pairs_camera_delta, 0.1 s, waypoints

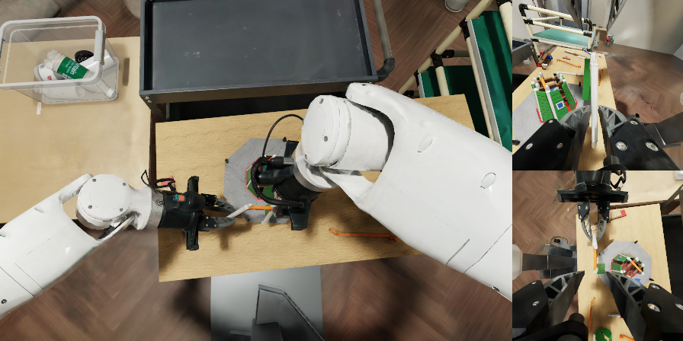R 44 52 553, -27 37 89, -2 -93 38, 36. L -55 97 640, 83 18 53, 6 91 -40, 9. Camera 861, 0 -24 -97

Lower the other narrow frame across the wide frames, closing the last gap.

R: position x=+0 y=+0 z=+0 rotation rx=+0.1 ry=+0.0 rz=+0.2 grip=-1 | L: position x=+8 y=+0 z=+0 rotation rx=-1.0 ry=+1.5 rz=-0.3 grip=-9
